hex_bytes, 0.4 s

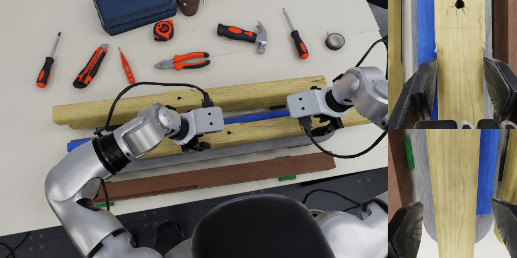R 263 579 206, -16 99 -3, -16 1 99, 66. L 29 588 167, 56 83 7, 16 -2 -99, 43. Camera 682, 0 95 30, 100 0 0

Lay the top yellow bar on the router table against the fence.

AB980387C8008008003525B87FA66A800800800FFF
